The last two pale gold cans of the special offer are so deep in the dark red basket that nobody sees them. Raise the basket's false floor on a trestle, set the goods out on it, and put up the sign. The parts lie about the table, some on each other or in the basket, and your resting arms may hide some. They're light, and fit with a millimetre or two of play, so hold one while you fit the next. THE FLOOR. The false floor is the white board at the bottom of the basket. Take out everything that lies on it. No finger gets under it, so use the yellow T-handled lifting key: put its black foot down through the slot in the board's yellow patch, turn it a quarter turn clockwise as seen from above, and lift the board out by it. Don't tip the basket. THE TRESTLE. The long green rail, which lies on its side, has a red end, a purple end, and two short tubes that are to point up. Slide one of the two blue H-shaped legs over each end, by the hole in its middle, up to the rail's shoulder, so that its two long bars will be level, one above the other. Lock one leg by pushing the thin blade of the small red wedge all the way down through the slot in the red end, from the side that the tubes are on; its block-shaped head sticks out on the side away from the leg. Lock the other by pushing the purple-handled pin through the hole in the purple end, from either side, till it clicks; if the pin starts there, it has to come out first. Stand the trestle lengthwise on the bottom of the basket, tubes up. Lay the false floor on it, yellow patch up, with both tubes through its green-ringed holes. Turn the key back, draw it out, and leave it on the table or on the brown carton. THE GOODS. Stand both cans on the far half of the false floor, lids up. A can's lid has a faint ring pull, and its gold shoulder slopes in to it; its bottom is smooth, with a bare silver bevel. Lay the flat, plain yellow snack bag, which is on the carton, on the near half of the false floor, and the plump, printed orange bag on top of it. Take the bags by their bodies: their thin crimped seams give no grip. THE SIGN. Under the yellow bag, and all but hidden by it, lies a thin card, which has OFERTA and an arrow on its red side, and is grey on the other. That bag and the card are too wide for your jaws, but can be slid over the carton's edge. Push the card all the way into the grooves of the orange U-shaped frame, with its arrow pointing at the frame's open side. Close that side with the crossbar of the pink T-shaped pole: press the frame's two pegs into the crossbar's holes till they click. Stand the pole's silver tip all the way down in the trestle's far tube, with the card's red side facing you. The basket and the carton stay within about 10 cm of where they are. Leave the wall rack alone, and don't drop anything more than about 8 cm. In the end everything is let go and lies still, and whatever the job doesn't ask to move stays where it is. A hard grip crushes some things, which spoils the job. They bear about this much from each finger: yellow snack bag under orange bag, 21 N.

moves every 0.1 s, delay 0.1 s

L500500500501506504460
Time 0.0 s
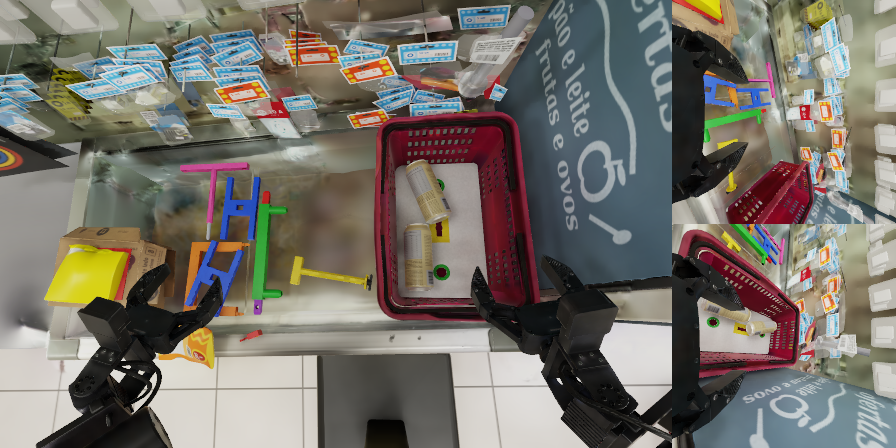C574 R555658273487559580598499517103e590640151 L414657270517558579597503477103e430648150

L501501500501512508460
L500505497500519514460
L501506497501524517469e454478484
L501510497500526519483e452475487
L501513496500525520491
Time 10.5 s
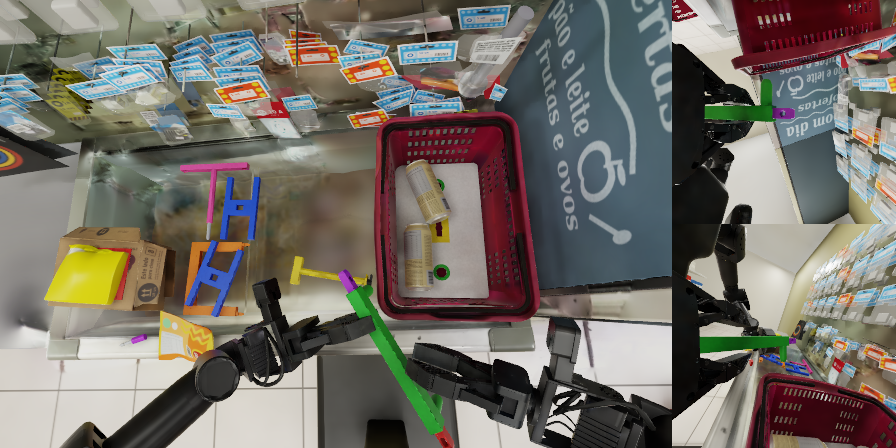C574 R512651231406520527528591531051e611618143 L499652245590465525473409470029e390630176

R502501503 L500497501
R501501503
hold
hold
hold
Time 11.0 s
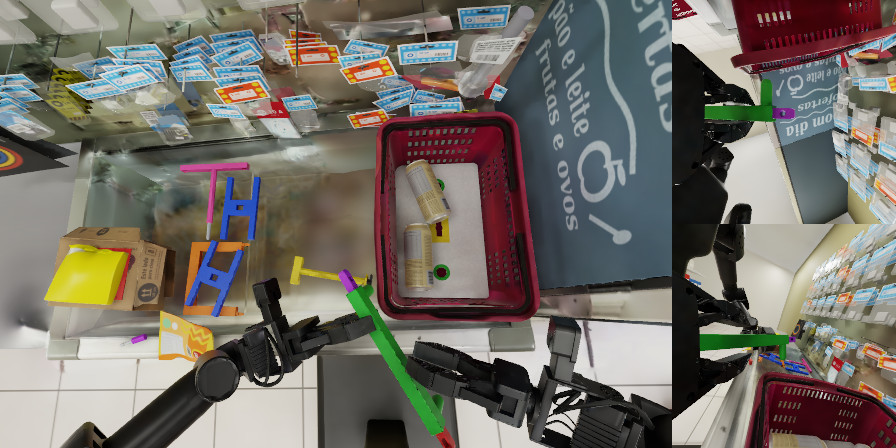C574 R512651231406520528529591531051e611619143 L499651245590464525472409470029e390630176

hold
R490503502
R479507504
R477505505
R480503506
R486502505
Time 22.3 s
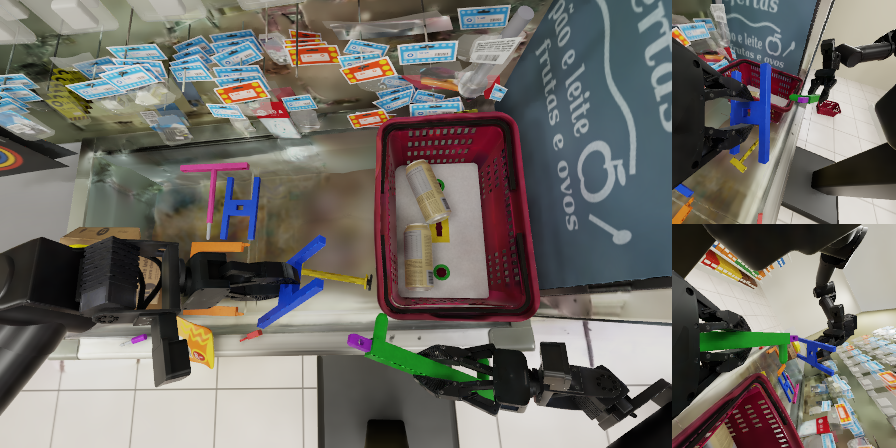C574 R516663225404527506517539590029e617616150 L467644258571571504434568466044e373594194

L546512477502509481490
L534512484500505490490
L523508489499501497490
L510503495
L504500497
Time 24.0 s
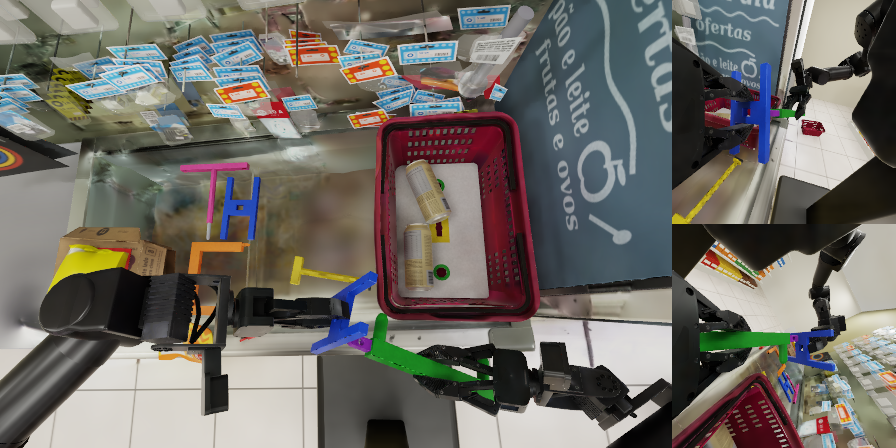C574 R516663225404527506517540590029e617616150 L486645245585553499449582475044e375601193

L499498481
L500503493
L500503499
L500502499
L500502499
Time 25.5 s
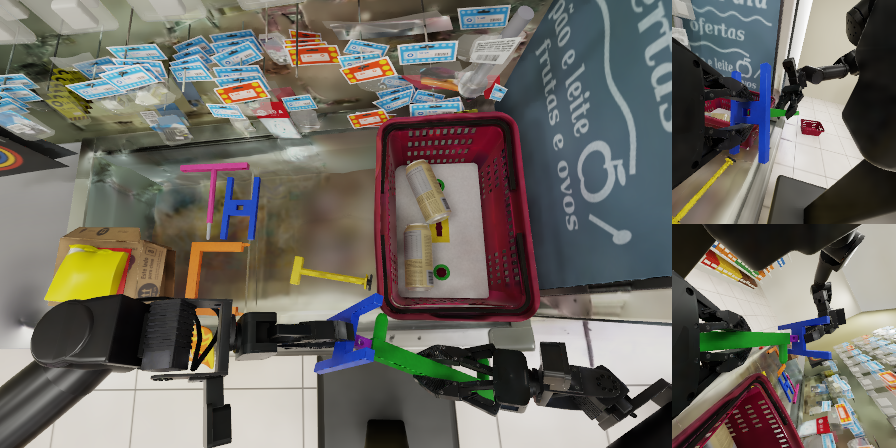C574 R516663225404527506517540590029e617616150 L488645239584554499448582475044e373596189

L508504496
L509504495
L509504495
L509504495
L509505495
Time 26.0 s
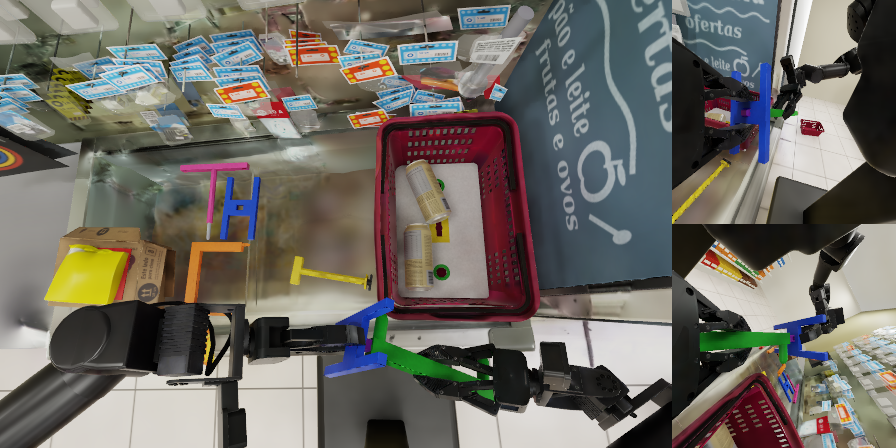C574 R516663225404527506517540590029e617616150 L492647237584554499448582475044e374599189

L509505495
L507504496
L506503497
L503501498
hold
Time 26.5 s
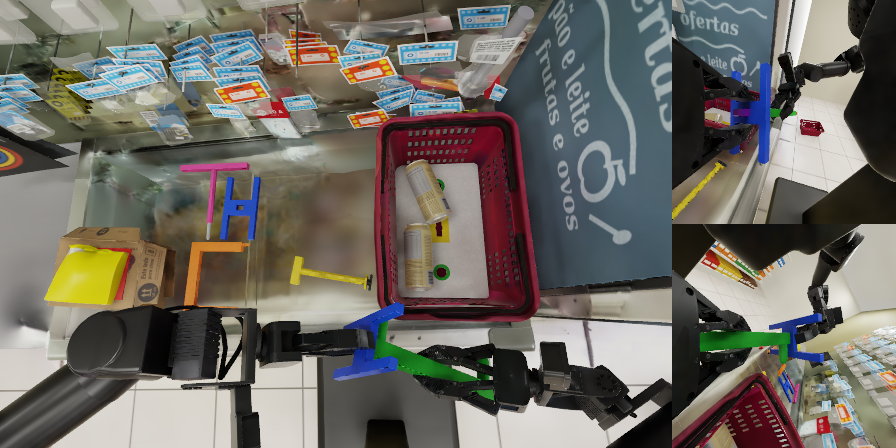C574 R516663225404527506517540590029e617616150 L495649236584554499448582475044e375602190

hold
hold
L501500499500501499525
L501500499500501499525
L501500499500500500523
L499501501500499500510
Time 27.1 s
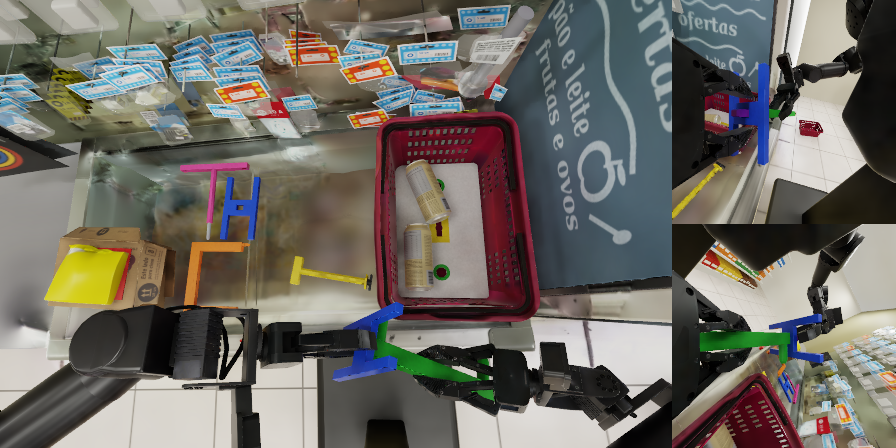C574 R516663224404527506517540590029e617616150 L496648235585553499449582475062e375603190

hold
hold
hold
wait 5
L488492501
L475484501
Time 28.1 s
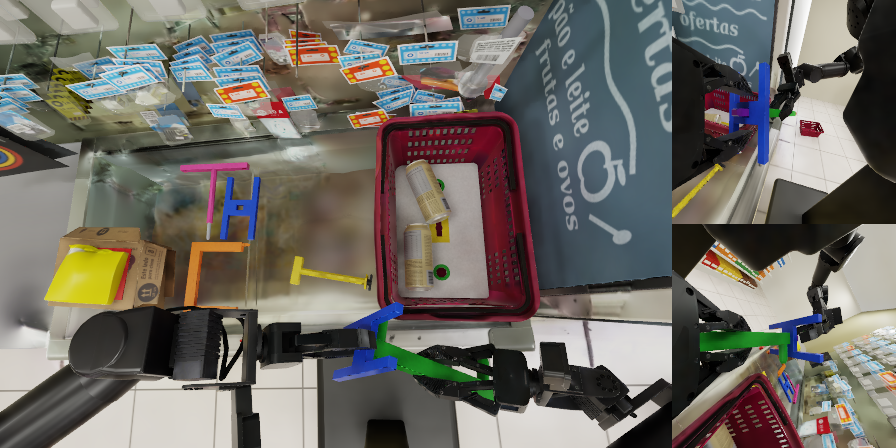C574 R516663224404527506517540590029e617616150 L495648235585552499449582475068e374602190

L480490503
L492498502
hold
hold
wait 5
L476488502500500501473
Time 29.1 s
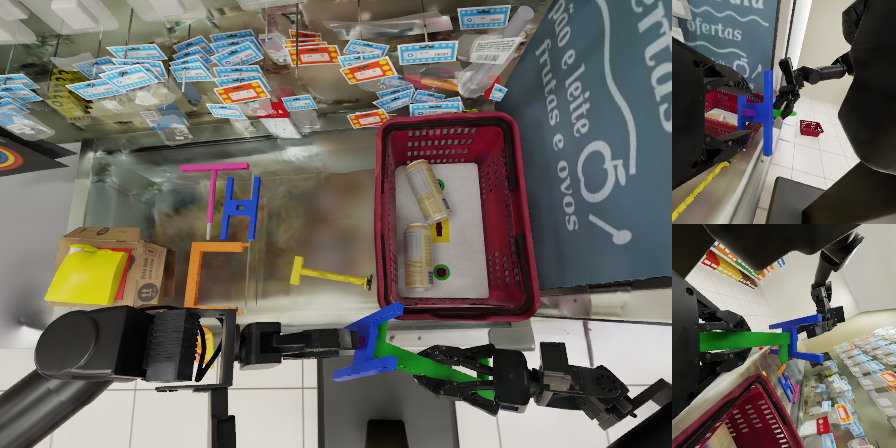C574 R516663225404527506517540590029e617616150 L489645235585553499449582475068e372594187

L453477505499500502473
L436483513498499504479
L434489515496499504492
L433500516494500505500
L434510514493501506500
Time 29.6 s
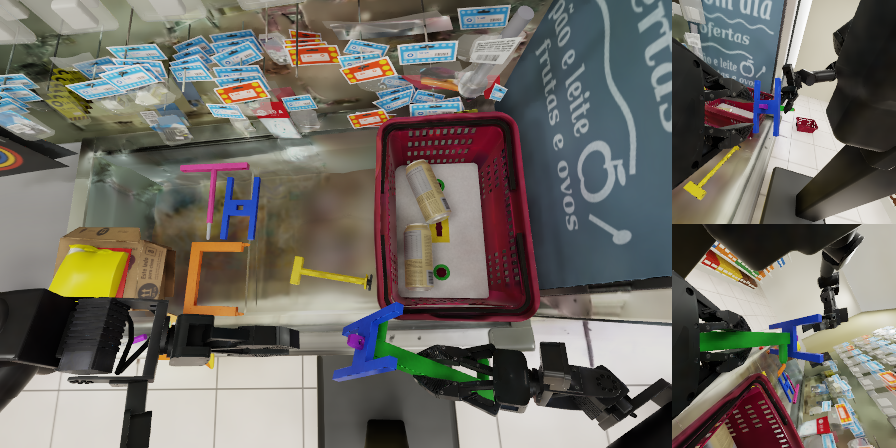C574 R516663225404527506517540590029e617616150 L464637237583555494446579471041e370581183

L438519511492501505500
L441524509492500505500
L444529504492499506500
L445533501492498507500
L446535499493497509500
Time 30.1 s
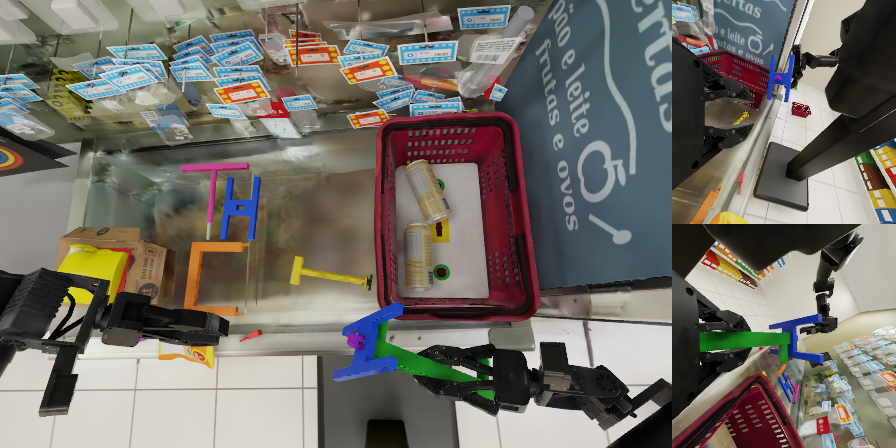C574 R516663225404527506517540590029e617616150 L432647238576562484437567462041e371591186

L447536497494496510500
L448535495495494511500
L450535494496493512500
L448538491497490514500
L451540488497487513500
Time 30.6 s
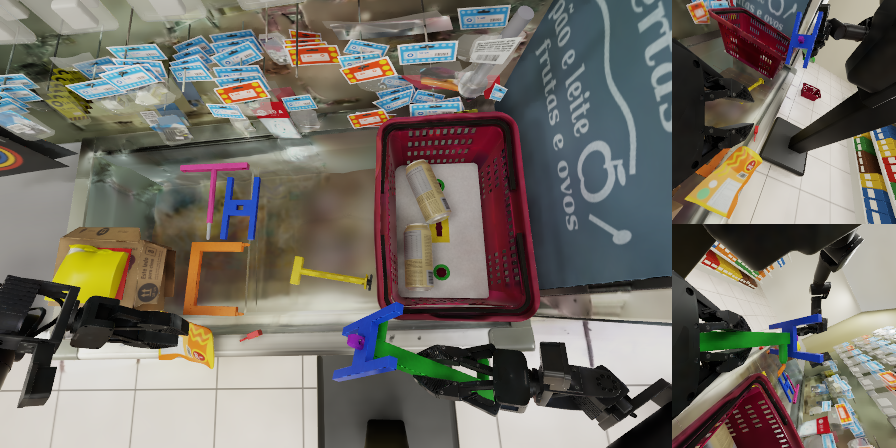C574 R516663225404527506517540590029e617616150 L404665236563576484429550451041e373598186

L452538486497486514500
L457535488498486514500
L460531489499485514500
L463530489499484513500
L462532487499480515500
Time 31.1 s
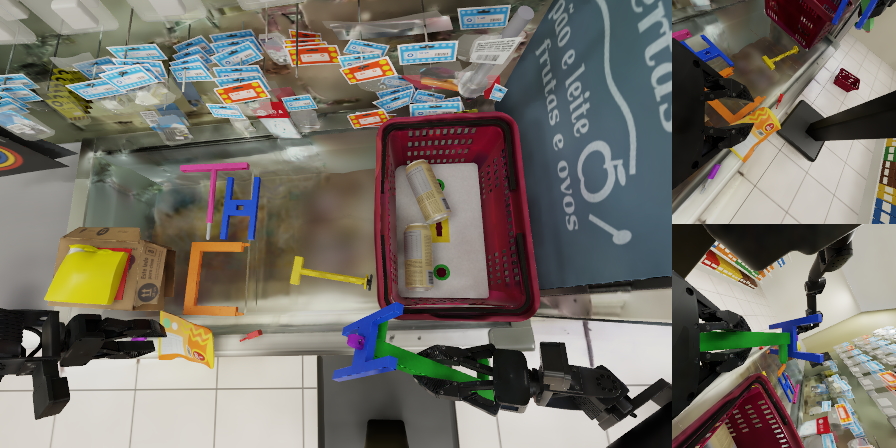C574 R516663225404527506517540590029e617616150 L381682232544590496433530432041e374603176

L459535488500476517500
L462533489500473517500
L465530493501472517500
L469526497501472516500
L473524499500471516500
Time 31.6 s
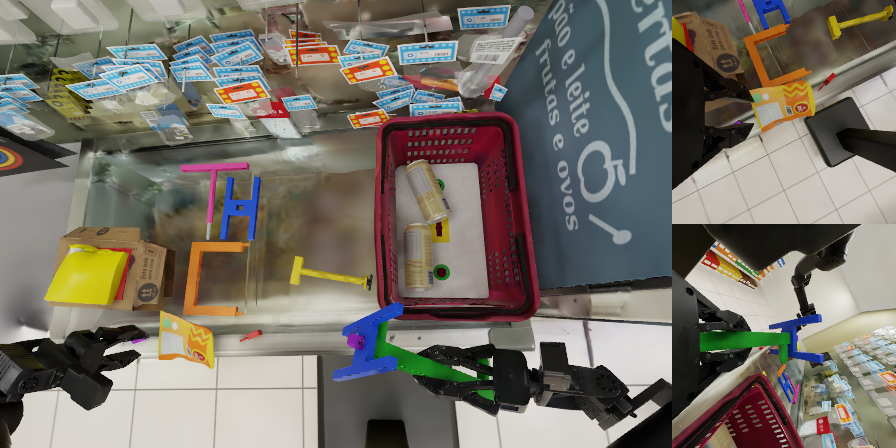C574 R516663225404527506517540590029e617616150 L359698228511599507463510407041e383618157

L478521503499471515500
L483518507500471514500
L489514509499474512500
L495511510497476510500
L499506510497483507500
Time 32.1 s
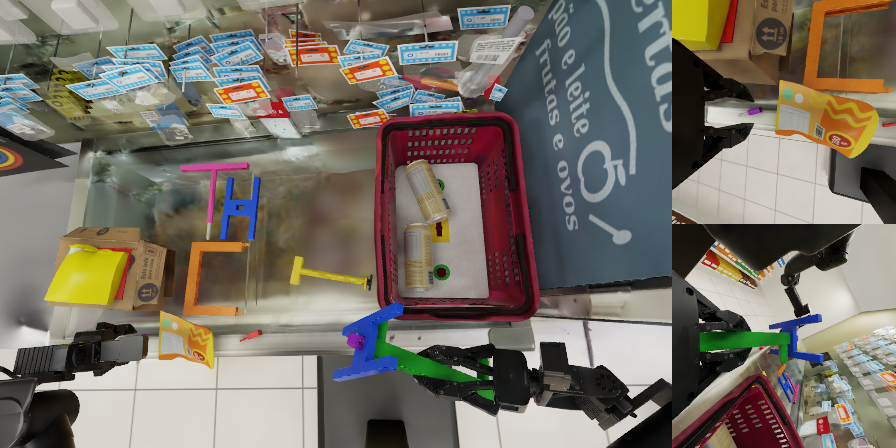C574 R516663225404527506517540590029e617616150 L346707227480598499513502401041e395631153

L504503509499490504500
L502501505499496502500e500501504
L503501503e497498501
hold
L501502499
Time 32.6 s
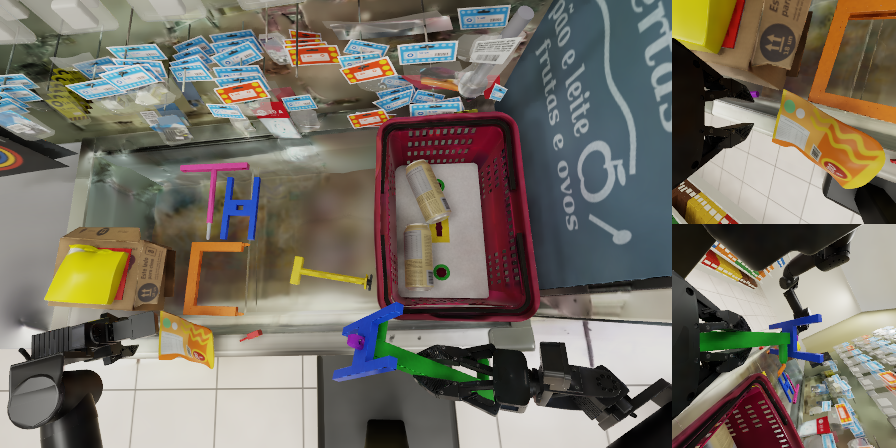C574 R516663225404527506517540590029e617616150 L346708230475597493526500403041e398635157

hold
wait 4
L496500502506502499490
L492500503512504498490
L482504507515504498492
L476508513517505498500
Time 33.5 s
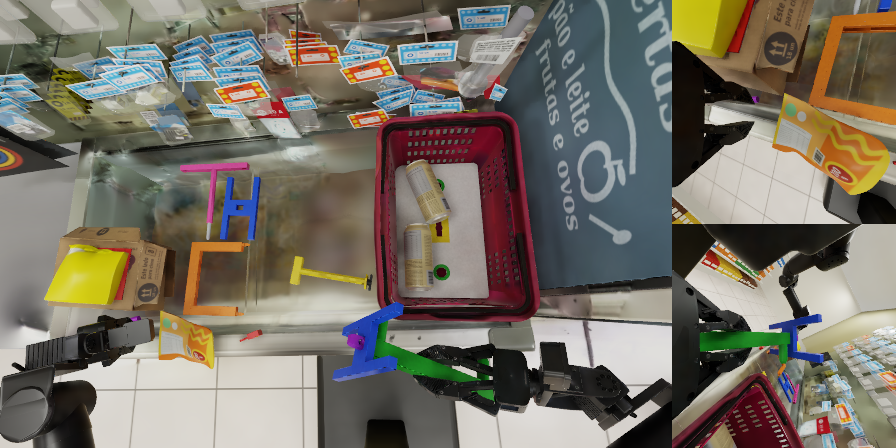C574 R516663225404527506517540590029e617616150 L344708233476597507521512403033e398634154

L479507511513503499500
L485504507507501500500
L494501505503500500500
L497498503
L499498503
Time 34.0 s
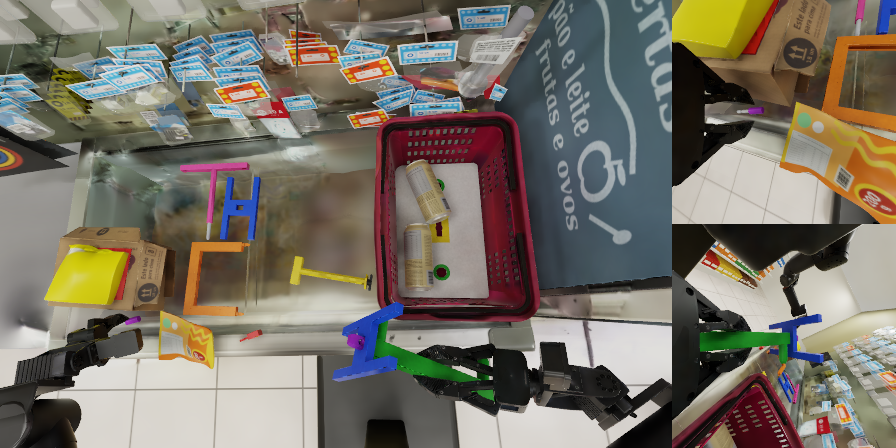C574 R516663225404527506517540590029e617616150 L337712236478595523518527405031e396632153

L500498503
L500498503
L500498503
L500498502
hold
hold
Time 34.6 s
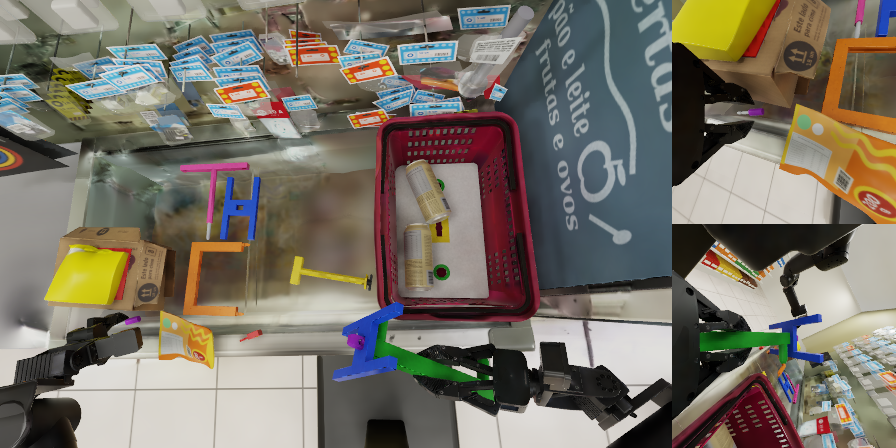C574 R516663225404527506517540590029e617616150 L337711237478595523518527405031e396632154

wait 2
L498510502500499500500
L496520505500497500500
L497522505
L498517506
L498512504
L499510504
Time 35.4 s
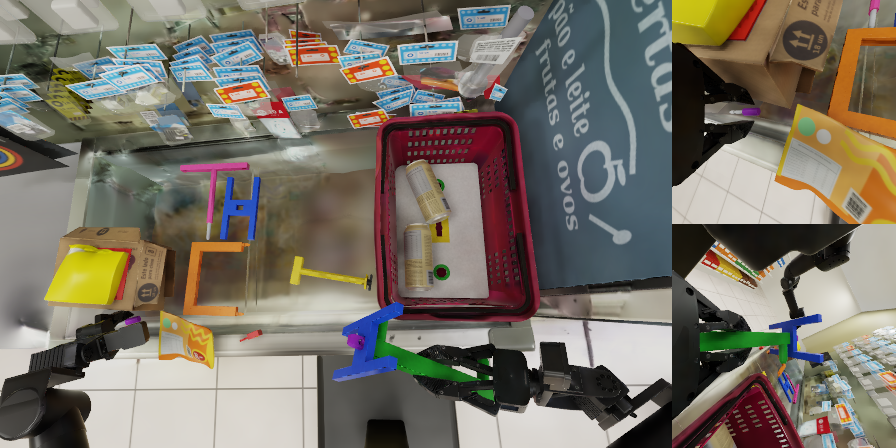C574 R516663225404527506517540590029e617616150 L335719239477595522521527406031e396633158

L500507504
L500500500
L500500500500500500500
L501498499
L501496500
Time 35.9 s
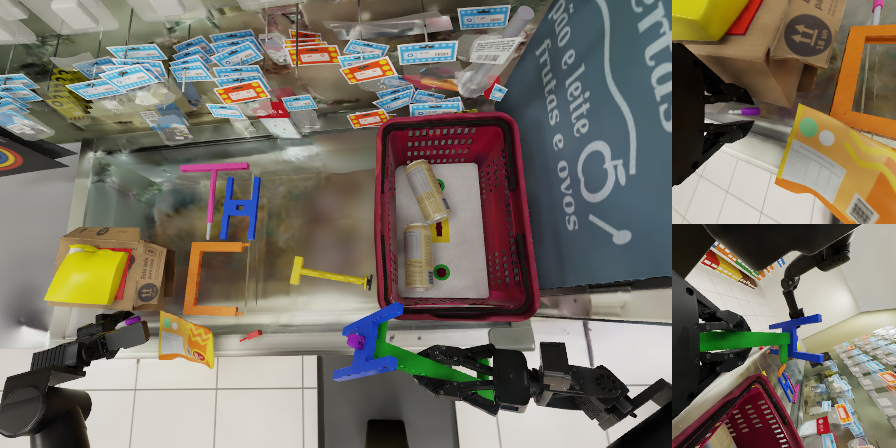C574 R516663225404527506517540590029e617616150 L334719239477595522521527406030e396633159

L500498500
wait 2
L502502501
L504504503
L503504503
L503503503
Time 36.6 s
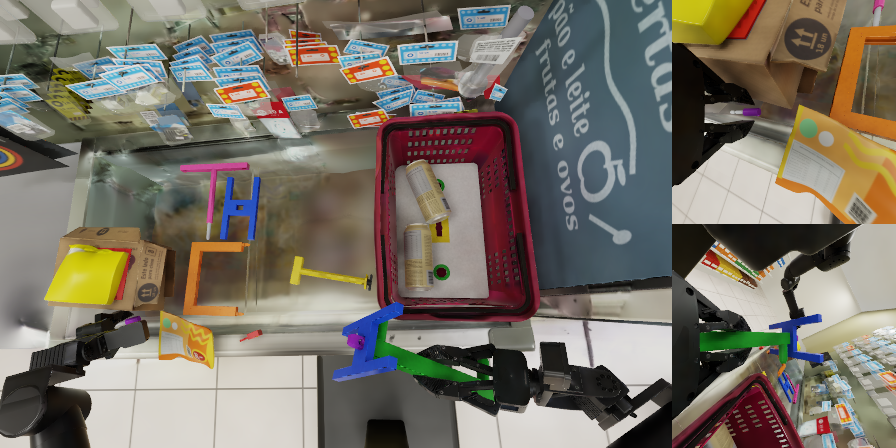C574 R516663225404527506517540590029e617616150 L334719239476595522522527406030e396633159

L503502503
L502502503
L502502503
L502501503
L502500503
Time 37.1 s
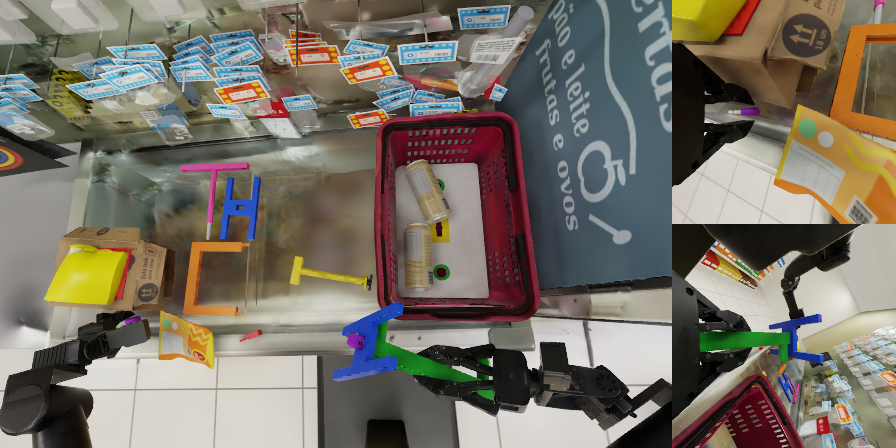C574 R516663225404527506517540590029e617616150 L334720239476595522522527406030e396634159

L502500502
L502500502
L501500502
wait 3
L501500501500500500470
L501501501500500500470
L500501499500500500480
L499502497500500500484
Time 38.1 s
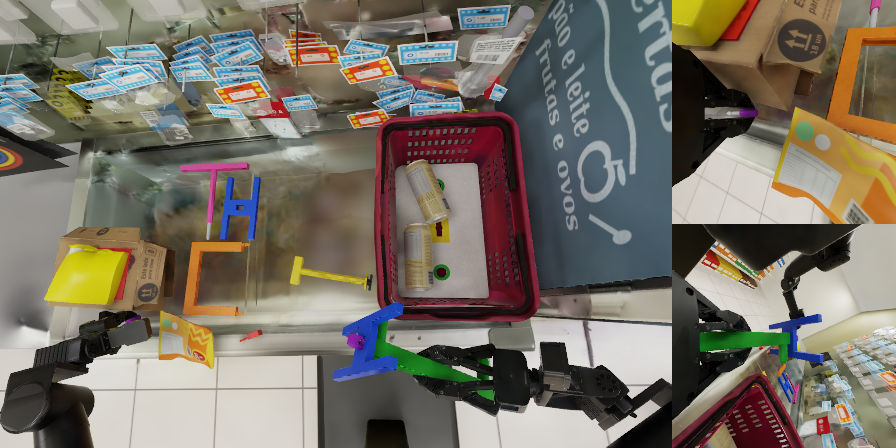C574 R516663225404527506517540590029e617616150 L335720240477595523521528406016e396634159

L499502497499500500484
L499501497499499500484
L499501497
L499502497
L500501497
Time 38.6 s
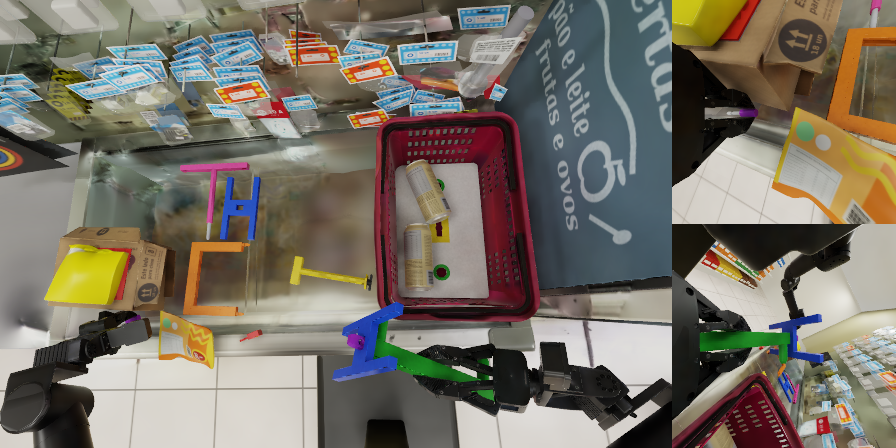C574 R516663225404527506517540590029e617616150 L335720240477595523521528406016e396634159

L500501498
L500501498
L500501498
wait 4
L500498495497503500490
L500495492493506500490
L499496486487510500490
